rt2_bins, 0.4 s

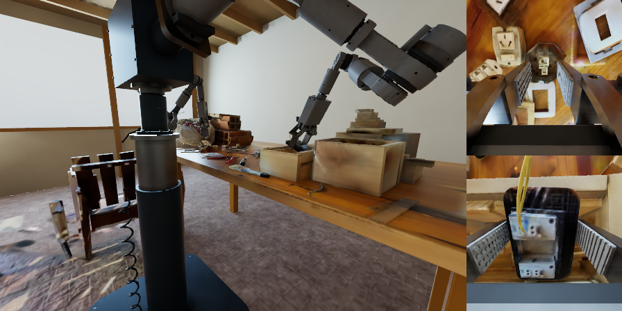R 423 -281 100, 5 41 -91, 100 -9 1, 74. L 384 332 119, 6 -7 -100, -76 -65 0, 33. Camera -275 -659 200, 66 73 -18, 74 -67 0

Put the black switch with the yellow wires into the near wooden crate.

0 128 129 116 128 128 128 59 128 128 128 128 128 128 147
